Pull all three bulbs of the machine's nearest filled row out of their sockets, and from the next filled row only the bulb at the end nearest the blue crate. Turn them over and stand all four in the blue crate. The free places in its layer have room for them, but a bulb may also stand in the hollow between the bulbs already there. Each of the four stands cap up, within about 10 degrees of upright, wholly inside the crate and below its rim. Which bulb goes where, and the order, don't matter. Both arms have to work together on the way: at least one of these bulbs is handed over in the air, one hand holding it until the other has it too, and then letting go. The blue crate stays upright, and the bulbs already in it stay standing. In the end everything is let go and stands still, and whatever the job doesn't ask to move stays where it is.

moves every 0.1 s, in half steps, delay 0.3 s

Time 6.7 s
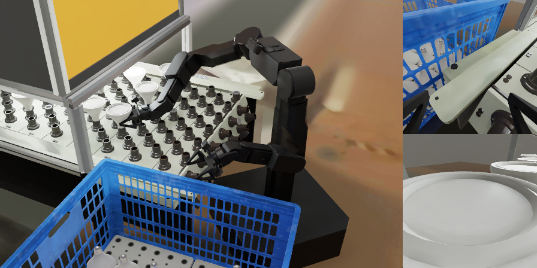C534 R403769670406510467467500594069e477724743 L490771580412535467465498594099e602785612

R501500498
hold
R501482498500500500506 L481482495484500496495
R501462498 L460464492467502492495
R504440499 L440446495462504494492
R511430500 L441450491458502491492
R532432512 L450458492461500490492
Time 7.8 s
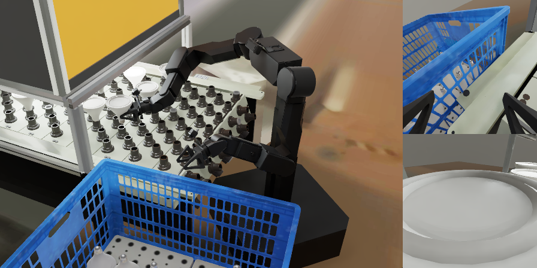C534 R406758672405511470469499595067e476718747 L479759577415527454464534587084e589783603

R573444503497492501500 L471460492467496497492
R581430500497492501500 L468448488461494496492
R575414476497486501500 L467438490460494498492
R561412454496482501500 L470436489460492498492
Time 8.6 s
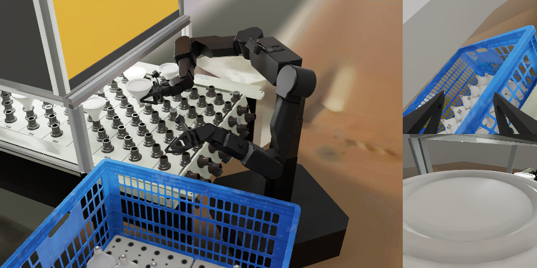C534 R429737672408512463463500593067e477707756 L468737573421502439458572556060e573776592

R490420422499484504500 L484436496460490505500
R490416428499486504500 L488436498460488505500
R497414427499484504500 L489438500462488505500
R500408430499484504500 L492436504461488507500
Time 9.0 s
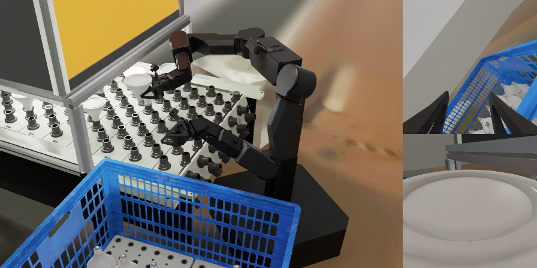C534 R431722654415511448448501586067e473697748 L466723572427482434452582531050e566771586

R503406433499486504500 L494436504461488507500
R505404434499486504500 L496440505463488508500
R511400434497484503500 L500440506462488510500
R514396439496484505500 L499442508462488510500
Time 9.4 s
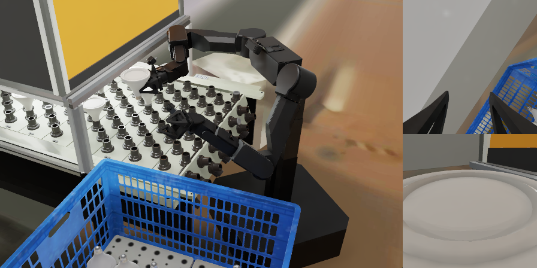C534 R432708639422512438438500578067e472686740 L465709573435461435446584503050e562766581

R517396442496486505500 L500446511462486510500
R519398441497486503500 L502446511462486510500
R522406446497486503500 L502456511467490509500
R518416457495488502500 L504464508471490509500
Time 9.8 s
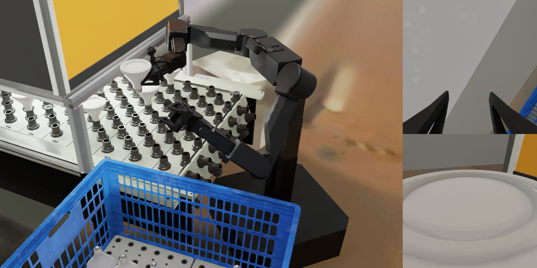C534 R436692626431513429428499570067e472676733 L467696575445439443440576477050e558761576

R514428467496492501500 L501470509475490506500
R516430468497492501500 L502472511475492506500
R525426462497488503500 L507468511473492509500
R526424465495490502500 L505472508474490507500
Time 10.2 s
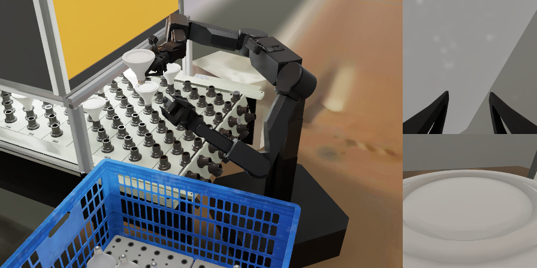C534 R442678615439512422421500562067e474667727 L469687577454424454437564457050e556756571

R528430465496490501500 L503476510474490507500
R530432464497488501500 L507476511474492507500
R532432465497488503500 L504478508475492506500
R534434466495490502500 L507478511474492507500
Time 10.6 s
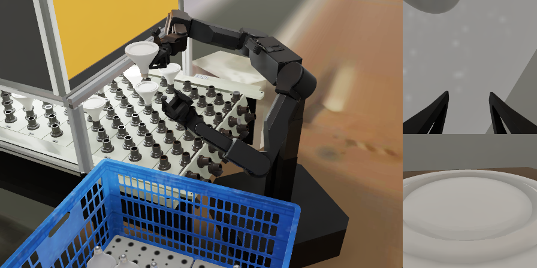C534 R447667607445512417417500555067e476661722 L471680581462414466436551443050e555752568

R538440465496488501500 L507478511473492509500
R543446465497486501500 L507482511474492507500
R547450464497486501500 L506484507474490507500
R549456465496486501500 L507484509473492509500
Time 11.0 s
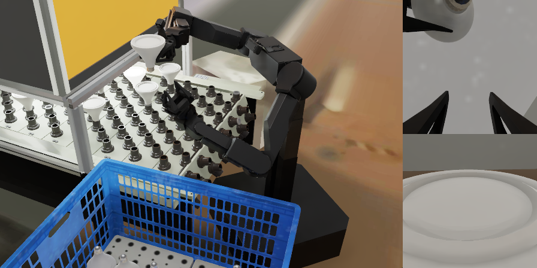C534 R455658600453512412412499547067e478657718 L473675584470407480435535432050e555748564

R548462467496488501500 L504486508478492507500
R531472479497492501500 L499492502486494503500
R527476484497494501500 L501496503486496503500
R521478489498494499500 L501496504486494503500
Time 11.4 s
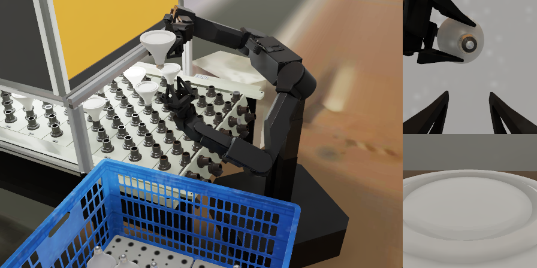C534 R464651592463512408407500538067e480653712 L476672586477403496437518424050e555744561

R527480484498494499500 L502494501489494502500
R524478487497494501500 L501496503489496502500
R520480492 L501498503489496502500
R512482496496498501500 L497498501491496501500e502476484
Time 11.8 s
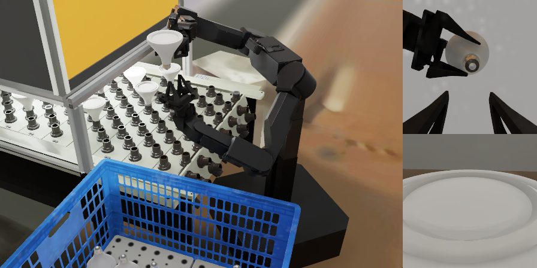C534 R470650588468512406405500532067e481652709 L477670588481402503439510422050e556741559

R513482494 L497498501493498502500e502474484
R515484493498496499500 L497498501491498501500
R515486493 L498498499494496500500
R510482495497498501500 L498500499494496500500
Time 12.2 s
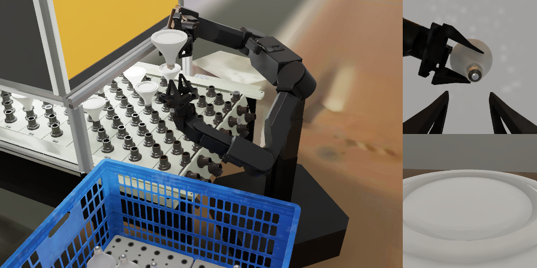C534 R474649586470512405405499530067e481652707 L478669589483402508440504420050e556739557

R506482500
R501484503 Le501486492
R499484504 L496500501e501486492
R499484504 L496500499
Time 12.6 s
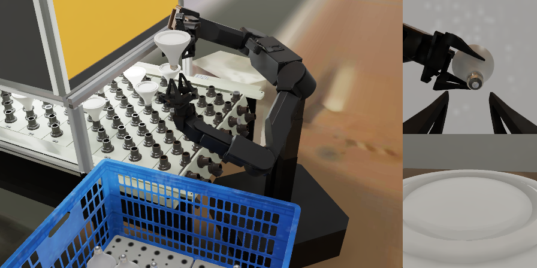C534 R476649584472512405404499528067e482651706 L478669589484402511440501420050e556737556

R499484504 L497500497
R499484504 L497502497
R499488502
R497494501
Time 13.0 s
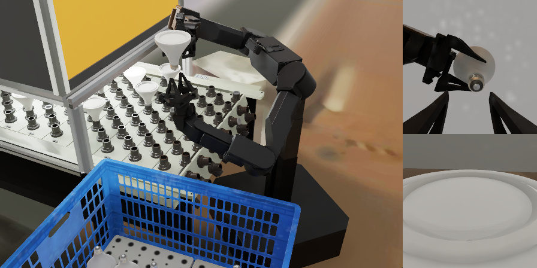C534 R477648584473512405404499527067e482651706 L478669589484402512441500420050e556735555

hold
hold
Le501474485
Le504446472
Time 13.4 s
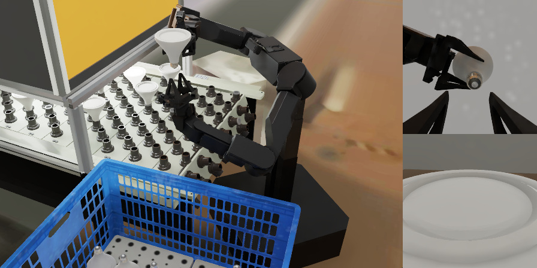C534 R477647584472511405404499528067e482651706 L478669589484402512441500419050e556734554

Le504430465
L502498505e502428471
L502504507e499422474
L503502503e499412474
L505498498e498406476
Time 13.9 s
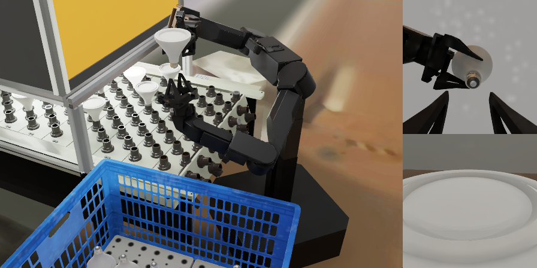C534 R477647584472511405404499528067e482651706 L477669588484402512441500419050e556726550

L503500497e499428485
L503506497
L503504491
L501504492
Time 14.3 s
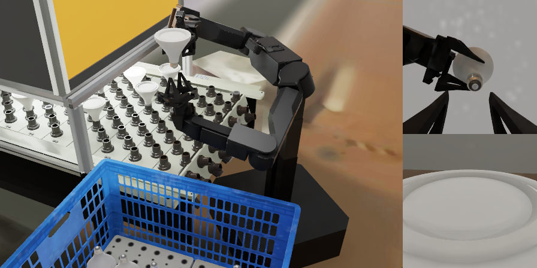C534 R477647584472511405404499528067e482651706 L477668590484402513440499420050e555715547

L502498494
L501496496
hold
hold
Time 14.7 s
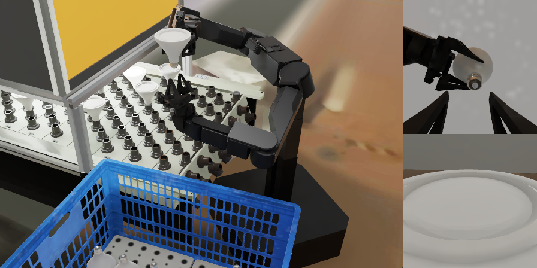C534 R477647584472511405404499528067e482651706 L477669589483402513440500420050e556711546

hold
hold
hold
hold
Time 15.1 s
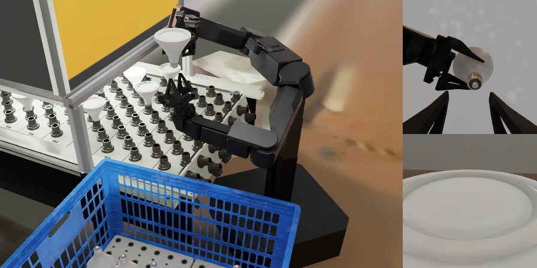C534 R477647584472511405404499528067e482651706 L477669589483402513441500420050e555710546

L496480492
L495458485501500496500
L497448484
L502452488
L502458494
L503458497
